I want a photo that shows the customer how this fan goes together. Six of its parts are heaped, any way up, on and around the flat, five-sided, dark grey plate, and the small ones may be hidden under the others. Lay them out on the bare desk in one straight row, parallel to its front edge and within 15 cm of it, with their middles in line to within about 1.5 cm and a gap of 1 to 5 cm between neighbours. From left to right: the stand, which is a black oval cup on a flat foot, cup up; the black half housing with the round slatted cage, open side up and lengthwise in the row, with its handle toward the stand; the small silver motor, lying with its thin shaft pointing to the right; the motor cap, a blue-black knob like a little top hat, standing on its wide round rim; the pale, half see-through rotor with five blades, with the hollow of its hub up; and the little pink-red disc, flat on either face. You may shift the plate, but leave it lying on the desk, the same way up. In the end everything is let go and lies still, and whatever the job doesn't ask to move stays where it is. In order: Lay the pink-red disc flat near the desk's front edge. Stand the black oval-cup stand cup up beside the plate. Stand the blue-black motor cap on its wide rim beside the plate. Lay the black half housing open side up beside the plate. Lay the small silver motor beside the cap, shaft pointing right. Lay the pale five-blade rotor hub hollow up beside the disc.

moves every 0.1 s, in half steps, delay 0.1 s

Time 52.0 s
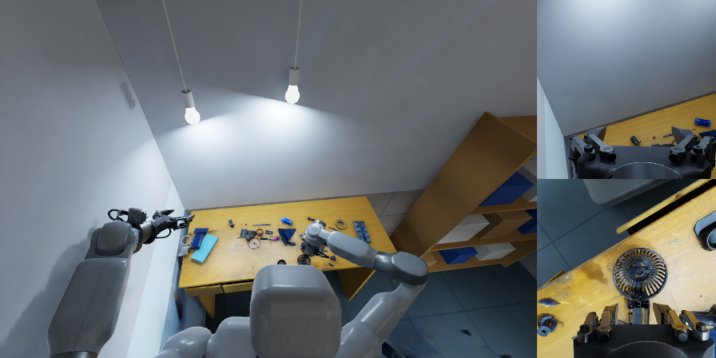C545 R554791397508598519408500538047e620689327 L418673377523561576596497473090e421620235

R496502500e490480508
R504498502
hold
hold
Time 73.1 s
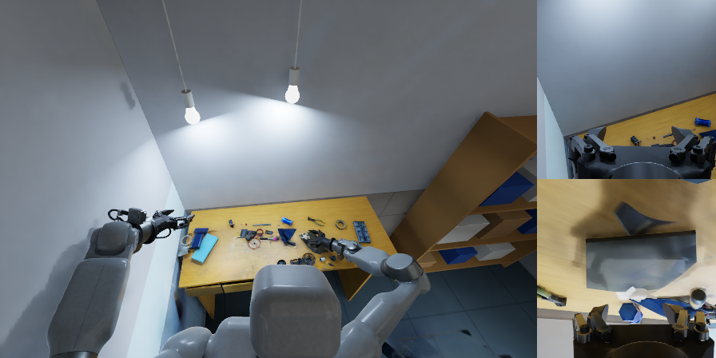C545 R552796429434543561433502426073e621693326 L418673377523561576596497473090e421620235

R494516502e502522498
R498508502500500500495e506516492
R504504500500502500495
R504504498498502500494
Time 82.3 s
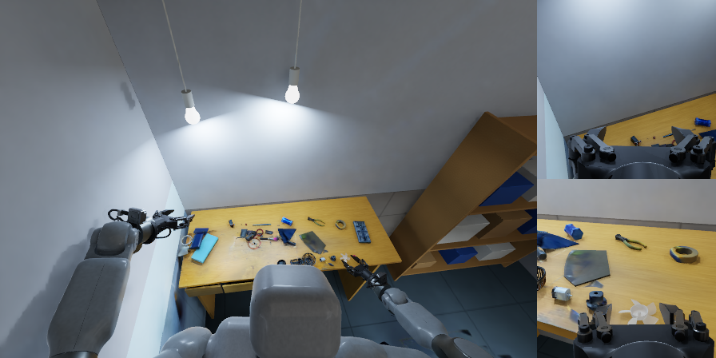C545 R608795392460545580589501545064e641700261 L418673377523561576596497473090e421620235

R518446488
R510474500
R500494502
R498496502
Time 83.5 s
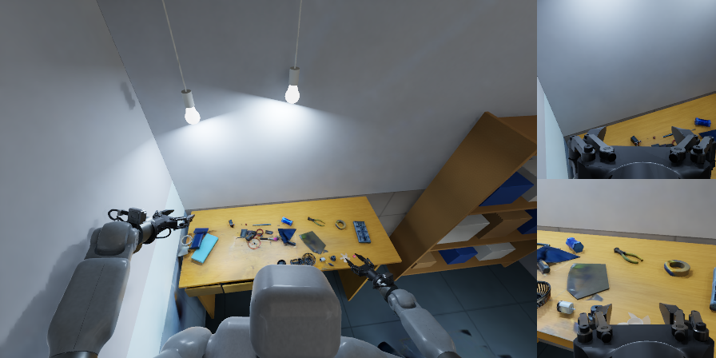C545 R611787389460543581590500544064e639703249 L418673377523561576596497473090e421620235

hold
hold
hold
hold
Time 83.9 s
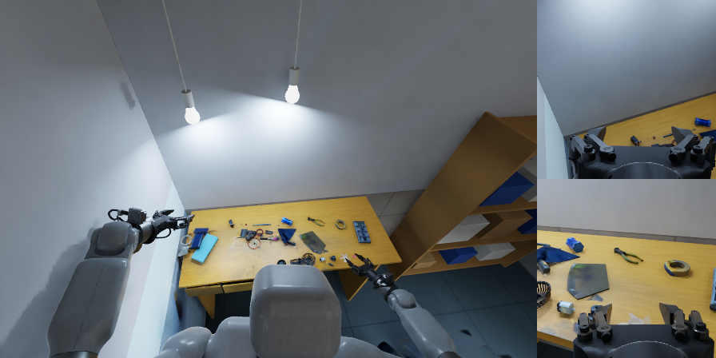C545 R611787389460543581590500544064e639703249 L418673377523561576596497473090e421620235

done
